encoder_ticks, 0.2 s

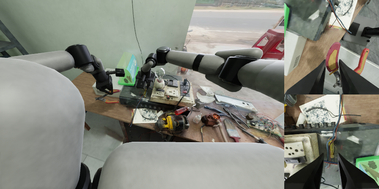R joints -64 11 -61 -69 -27 -28 -80, 534 46 182, -1 3 -100, 27 96 2, 31. L joints -48 77 -45 -129 15 51 -63, 449 232 232, 6 -20 -98, -96 -28 0, 29. Torso joints 678. Base. Camera 64 58 606, 69 1 -72, 1 -100 0
1319,2177,1349,1264,1741,1726,1135,31,1498,2921,1532,585,2216,2625,1332,29,678,0,0,2048

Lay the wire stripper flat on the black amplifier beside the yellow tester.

1283,2303,1278,1071,1825,1900,1139,32,1491,2878,1523,603,2170,2641,1321,17,678,0,0,2050
